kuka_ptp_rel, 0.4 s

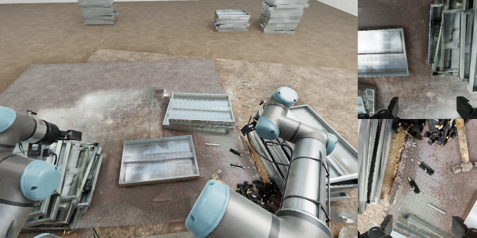R joints 52 -101 109 -110 -79 -57, 471 -447 321, 28 2 -96, -32 94 -7, 88. L joints 72 -126 110 -102 -82 -16, 376 363 449, 49 -1 -87, -1 100 -1, 88. Camera -71 -48 1001, 69 -4 -72, -6 -100 0

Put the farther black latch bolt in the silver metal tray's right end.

R: PTP_REL {A1 3.43, A2 12.30, A3 -0.06, A4 -7.83, A5 -3.79, A6 -8.46}
